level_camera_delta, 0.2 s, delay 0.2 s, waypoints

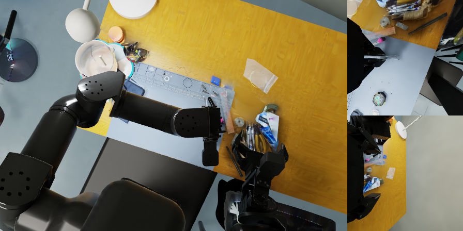R 248 1031 -11, 23 56 80, 95 3 -30, 107. L 110 1257 31, 0 100 5, -100 0 -3, 8. Camera 1281, 0 100 4, 100 0 0

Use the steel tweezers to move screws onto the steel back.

L455491525507490501501
